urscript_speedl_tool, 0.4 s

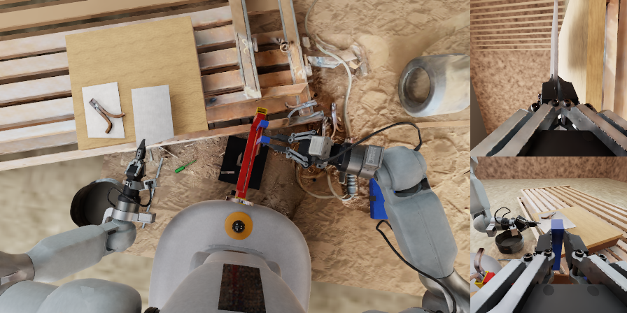R 76 670 95, -95 21 24, 24 0 97, 14. L -287 876 119, 21 0 98, 0 100 0, 4. Camera 1233, 0 100 8, 100 0 0

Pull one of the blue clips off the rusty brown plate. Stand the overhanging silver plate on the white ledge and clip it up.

speedl(in_tool([-0.023, -0.030, -0.092, 0.00, -0.01, 0.00]), a=5) # right
rq_move(255) # right
speedl(in_tool([0.014, -0.057, 0.034, -0.25, 0.20, 0.18]), a=5) # left
rq_move(255) # left
